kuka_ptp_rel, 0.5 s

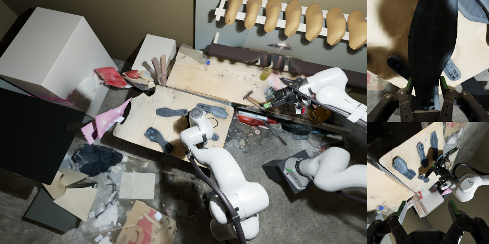R joints 32 -24 -26 -134 41 122 146, 479 -135 402, 16 72 -68, -43 67 61, 86. L joints -2 14 -4 -123 -2 128 -7, 521 237 123, -16 -2 -99, 7 -100 1, 56. Camera 380 416 1349, 20 -10 -98, -43 -90 0

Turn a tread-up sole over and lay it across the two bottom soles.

R: PTP_REL {A1 -1.11, A2 0.06, A3 1.16, A4 -0.04, A5 0.03, A6 0.07, A7 0.25}
R: GRIP(85.1)
L: PTP_REL {A1 1.99, A2 -0.42, A3 0.06, A4 -6.20, A5 5.82, A6 9.04, A7 17.16}
L: GRIP(17.0)
